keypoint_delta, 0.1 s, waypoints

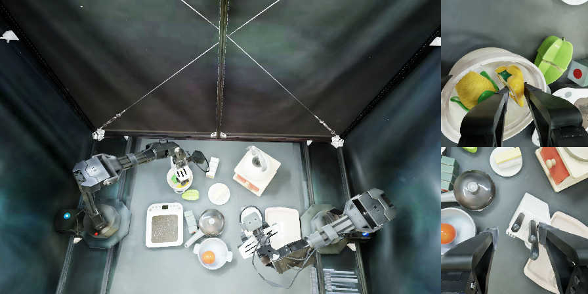R 131 997 151, -23 79 56, 87 -9 48, 46. L -140 1180 382, 12 94 -32, 37 -35 -86, 15. Camera 1225, 2 90 43, 100 -2 0

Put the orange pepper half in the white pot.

R469500525499503490483500498 L500500500507495487495506513
